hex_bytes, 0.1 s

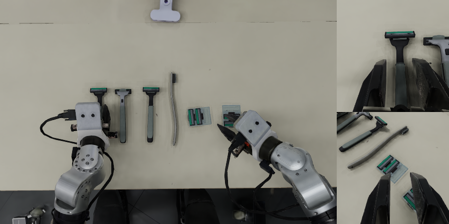R 118 769 123, -65 54 54, 65 2 76, 22. L -167 825 165, -4 57 82, 100 2 3, 30. Camera 852, 0 98 19, 100 0 0

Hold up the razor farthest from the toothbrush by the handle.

800800800800800800B8D7F880480B7FC8087F69EB
